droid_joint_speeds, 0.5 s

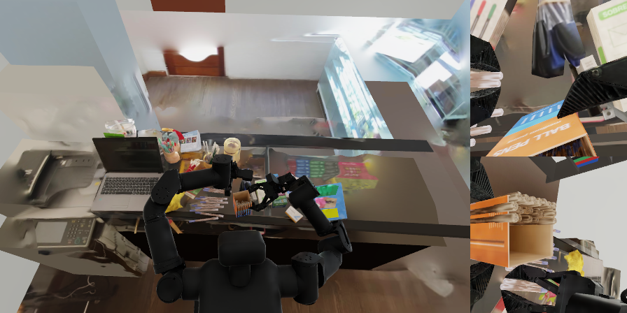R joints -37 -43 23 -117 -24 42 81, 386 -55 85, -18 83 -52, 98 20 -2, 72. L joints 65 161 71 -95 47 57 -60, 470 29 35, -2 -7 -100, -99 17 1, 21. Camera -115 34 1206, 57 -3 -82, -3 -100 2

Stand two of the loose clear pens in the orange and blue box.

[0.00, 0.00, 0.00, 0.00, 0.00, 0.00, 0.00, 0.32, -0.19, -0.29, 0.32, -0.06, 0.32, 0.08, -0.02, 0.84]
